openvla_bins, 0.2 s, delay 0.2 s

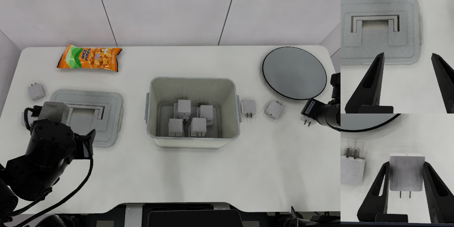R 437 -2 652, 22 -7 97, 88 45 -17, 40. L -219 43 523, 4 -37 93, 100 6 -2, 61. Camera 673, 0 -38 -92

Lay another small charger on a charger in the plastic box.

89 122 109 132 126 115 63 128 128 128 128 128 128 162
